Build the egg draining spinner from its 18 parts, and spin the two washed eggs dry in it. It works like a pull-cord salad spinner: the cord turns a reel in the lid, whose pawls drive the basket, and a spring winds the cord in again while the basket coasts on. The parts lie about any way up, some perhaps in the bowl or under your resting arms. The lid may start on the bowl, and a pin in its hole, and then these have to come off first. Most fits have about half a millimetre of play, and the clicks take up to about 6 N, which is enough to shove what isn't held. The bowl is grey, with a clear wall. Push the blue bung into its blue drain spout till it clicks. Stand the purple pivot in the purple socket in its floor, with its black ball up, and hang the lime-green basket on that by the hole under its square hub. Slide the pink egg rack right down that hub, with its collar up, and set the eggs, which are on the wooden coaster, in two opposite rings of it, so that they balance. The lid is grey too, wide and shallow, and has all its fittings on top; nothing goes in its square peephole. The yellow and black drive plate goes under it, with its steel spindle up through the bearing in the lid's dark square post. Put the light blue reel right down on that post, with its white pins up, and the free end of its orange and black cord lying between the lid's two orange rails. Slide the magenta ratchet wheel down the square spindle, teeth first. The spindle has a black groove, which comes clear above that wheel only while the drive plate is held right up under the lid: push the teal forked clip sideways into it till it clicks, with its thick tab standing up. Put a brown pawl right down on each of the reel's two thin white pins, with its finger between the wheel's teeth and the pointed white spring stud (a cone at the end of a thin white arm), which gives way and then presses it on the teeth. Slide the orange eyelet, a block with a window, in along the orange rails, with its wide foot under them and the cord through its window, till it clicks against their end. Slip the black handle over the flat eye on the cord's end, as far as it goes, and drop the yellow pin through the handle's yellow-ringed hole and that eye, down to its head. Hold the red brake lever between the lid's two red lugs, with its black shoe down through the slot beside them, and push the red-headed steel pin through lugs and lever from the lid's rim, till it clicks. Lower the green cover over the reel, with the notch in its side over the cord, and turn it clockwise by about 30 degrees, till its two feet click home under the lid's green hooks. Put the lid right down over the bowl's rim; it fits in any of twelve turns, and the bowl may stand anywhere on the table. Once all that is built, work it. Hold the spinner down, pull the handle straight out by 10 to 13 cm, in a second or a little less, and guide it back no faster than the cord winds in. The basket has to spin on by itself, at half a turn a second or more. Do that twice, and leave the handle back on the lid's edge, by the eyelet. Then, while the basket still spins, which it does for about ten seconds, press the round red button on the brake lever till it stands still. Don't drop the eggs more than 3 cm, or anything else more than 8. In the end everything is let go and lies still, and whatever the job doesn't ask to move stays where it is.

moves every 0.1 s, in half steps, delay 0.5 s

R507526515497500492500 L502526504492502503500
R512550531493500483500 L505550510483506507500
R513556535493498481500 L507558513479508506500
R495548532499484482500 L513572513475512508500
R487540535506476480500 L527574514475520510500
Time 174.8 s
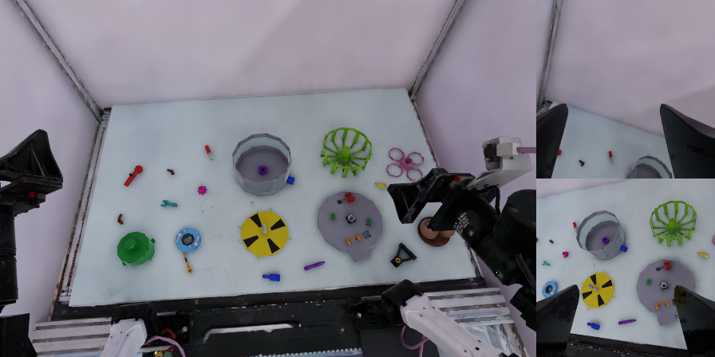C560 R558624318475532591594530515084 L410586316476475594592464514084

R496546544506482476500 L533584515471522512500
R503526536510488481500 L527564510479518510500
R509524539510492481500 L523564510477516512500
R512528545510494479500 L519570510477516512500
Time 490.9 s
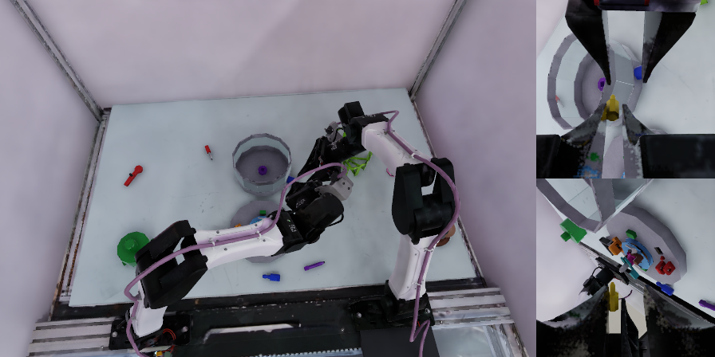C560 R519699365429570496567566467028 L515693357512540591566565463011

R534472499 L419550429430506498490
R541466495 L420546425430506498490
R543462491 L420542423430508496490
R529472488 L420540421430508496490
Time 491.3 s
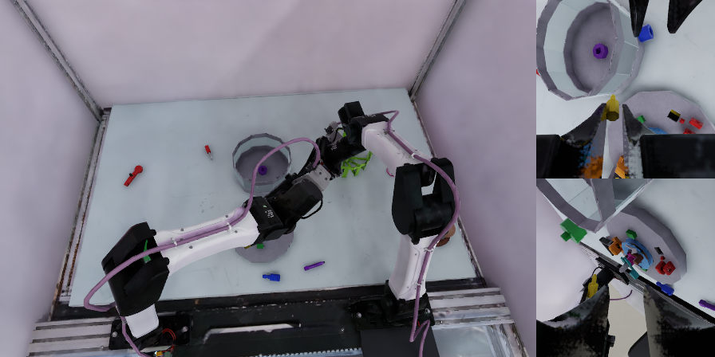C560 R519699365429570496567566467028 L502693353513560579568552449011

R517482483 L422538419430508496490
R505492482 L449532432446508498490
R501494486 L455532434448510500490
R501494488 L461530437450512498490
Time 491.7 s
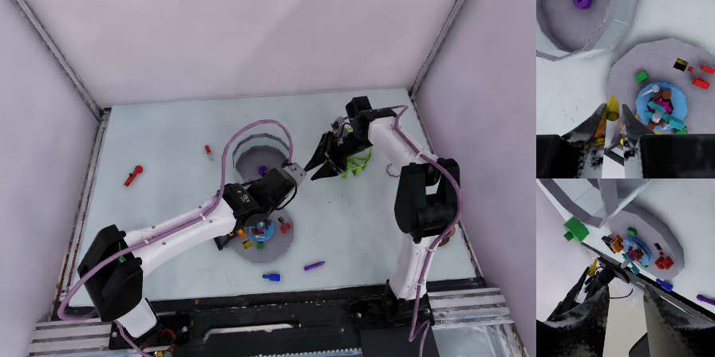C560 R523695367429571498567566467028 L489697347514579560569536437011

R499494490 L461528441450512498490
R501494492 L470520451462508499490
R498494494 L481526458470508500490
R500494496 L493530463478508498490
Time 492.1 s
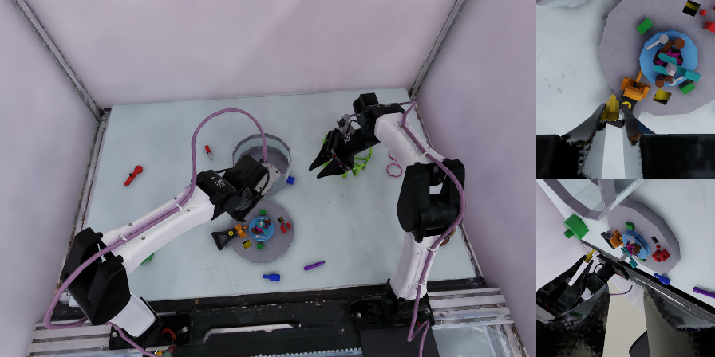C560 R526693366430571497568566466028 L477699342515591539571518432011

R498496498 L497536466480508498490
R500496498 L498528472482506499490
L505522482488506497490
L509522487490504495490
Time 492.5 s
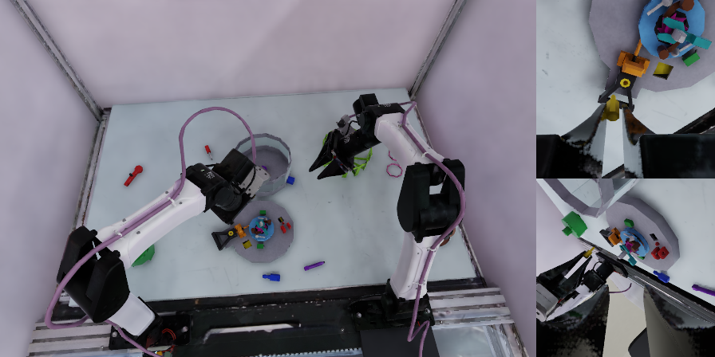C560 R526693365430571496568565467028 L471702338516596525570507429011

L507526489490504495490
L507530489490504495490
L509526491490504495490
L511520491492504495490
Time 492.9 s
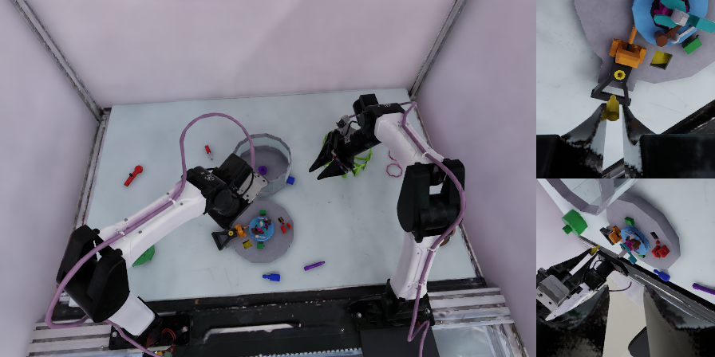C560 R526692365429570495568566467028 L469705334515597519569503428011

L511516491492504495490
L509514491490504497490
L509514489490504497490
L509512489490504497490
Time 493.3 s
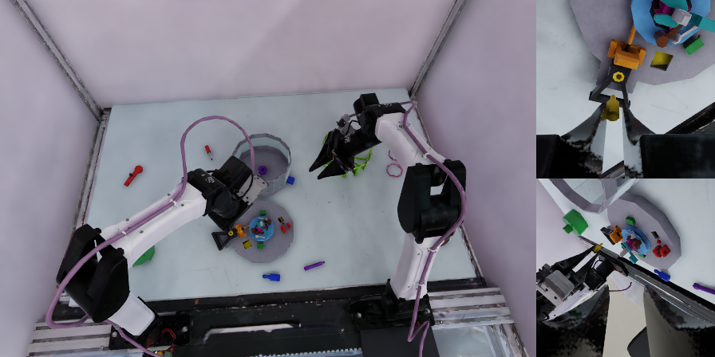C560 R526692365429570496568566467028 L469707334516597519569503427011

L509512489490504497490
L507512491490502497490
L505512492492502499490
L502510494494502502490
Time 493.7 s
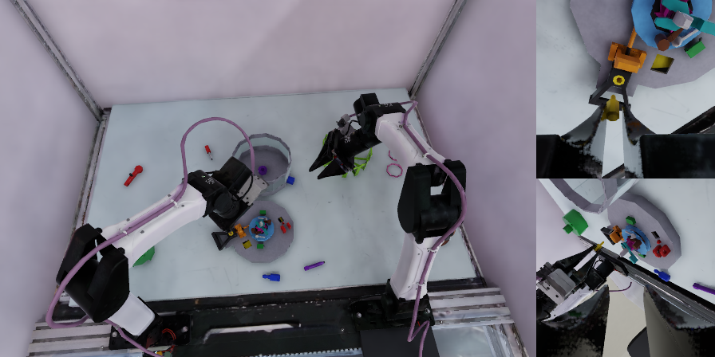C560 R526691365429570496568566467028 L469708334516597519569503427011

L500504496
hold
L498496500
L498496500
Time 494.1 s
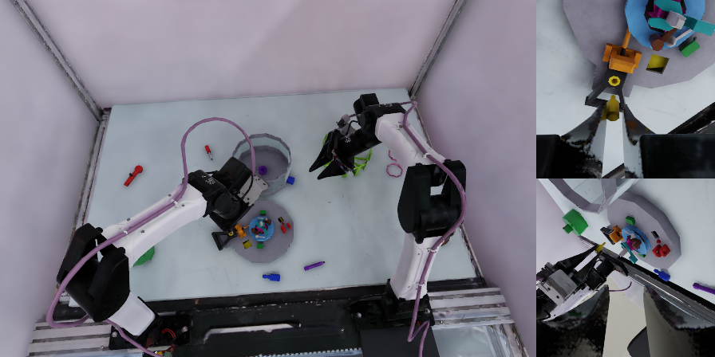C560 R526692365429570496568566467028 L470709333518597517568500427011

L498496500
L498496502
L500496502
L500496504
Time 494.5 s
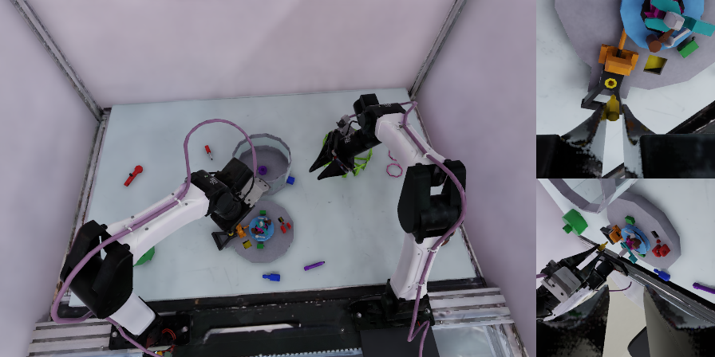C560 R526692365429570496568566467028 L470710333518597515567499426011

hold
hold
hold
hold
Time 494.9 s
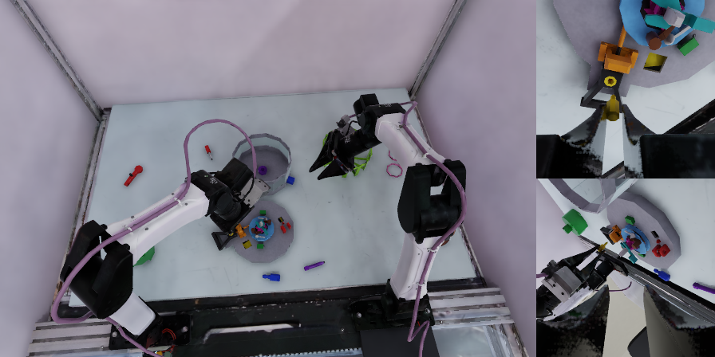C560 R526692365429570496568566467028 L470710332517597514567499426011

L500504502
L500508506
L499512508
L499516508502500500490
